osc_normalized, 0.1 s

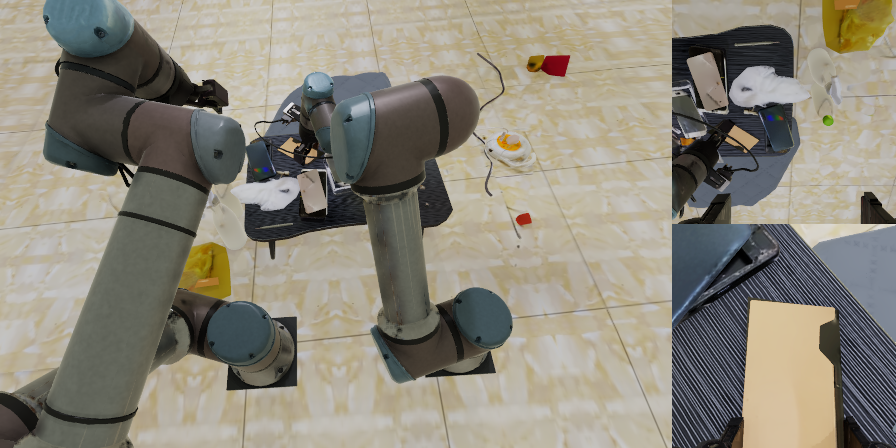R 603 108 10, 12 16 -98, 81 -59 0, 71. L 368 291 436, 49 0 -87, -1 100 -1, 88. Camera -172 47 930, 49 -1 -87, -6 -100 -2

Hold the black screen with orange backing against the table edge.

[-0.001, -0.009, 0.107, 0.000, 0.000, 0.000, -0.40, 0.000, 0.000, 0.000, 0.000, 0.000, 0.000, -1.00]
